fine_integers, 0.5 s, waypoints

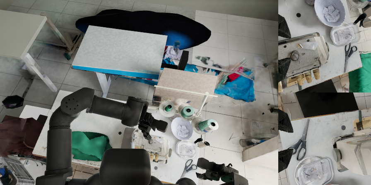R 138 -401 214, 11 29 -95, 94 -35 0, 36. L 320 -117 315, -11 -28 -95, -92 40 -1, 43. Camera 31 -49 1401, 46 2 -89, 4 -100 0
13822,-40097,21368,-24121,-16822,-3863,3611,31976,-11723,31493,15703,-24077,2593,4253

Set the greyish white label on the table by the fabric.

13820,-40096,21367,-24119,-16818,-3859,3586,30856,-15619,25903,15350,-24216,2439,4198
